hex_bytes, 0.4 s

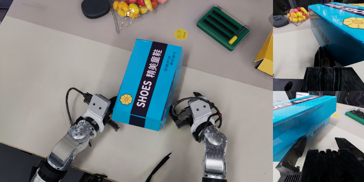R 137 844 318, -37 37 85, 91 -2 41, 82. L -59 854 324, 55 34 76, 81 1 -59, 0. Camera 883, 0 93 38, 100 0 0

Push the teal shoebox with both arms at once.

7FD7FB7FF8008097F60007FA7EE7FD8047FC808FFF
